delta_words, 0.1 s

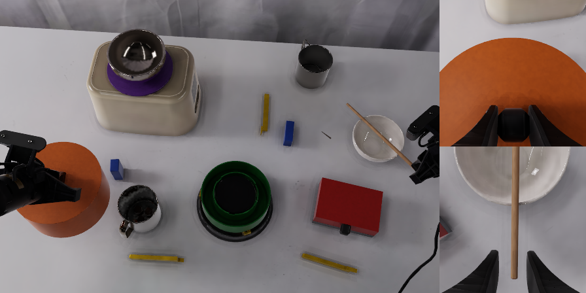R 424 881 388, -15 97 19, 78 0 62, 23. L -305 779 316, 13 84 53, 97 0 -24, 24. Camera 981, 0 90 44, 100 0 0

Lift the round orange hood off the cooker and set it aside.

R right 0 tipaway 0 open 1 L left 40 down 15 away 4 tipaway 1 ccw 3 close 24
